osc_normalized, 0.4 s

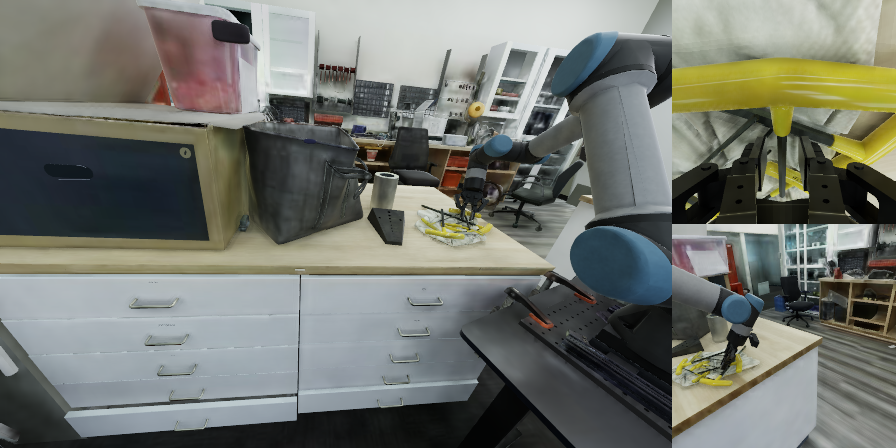R 559 -171 39, -40 40 -83, -70 -71 0, 24. Camera 21 714 386, 79 -41 -45, -42 -90 9

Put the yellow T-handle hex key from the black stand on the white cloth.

[0.092, -0.090, 0.426, -0.003, -0.007, -0.003, -0.51]
